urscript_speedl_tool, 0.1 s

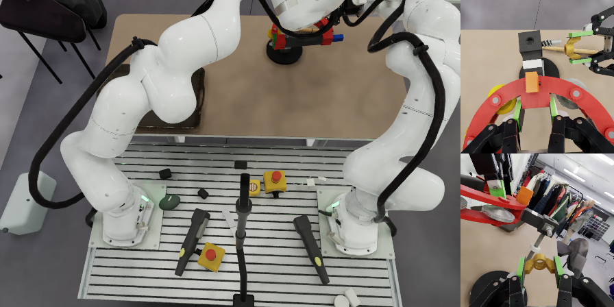R 296 879 973, -99 0 -13, -11 -50 86, 45. L 226 830 861, -6 84 54, 99 0 11, 40. Camera 1073, -1 91 41, 100 1 0

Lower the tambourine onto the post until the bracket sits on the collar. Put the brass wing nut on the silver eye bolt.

speedl(in_tool([0.000, 0.000, 0.000, 0.00, 0.00, 0.00]), a=5) # right
rq_move(242) # right
speedl(in_tool([-0.015, 0.000, 0.022, 0.00, 0.00, 0.00]), a=5) # left
rq_move(254) # left
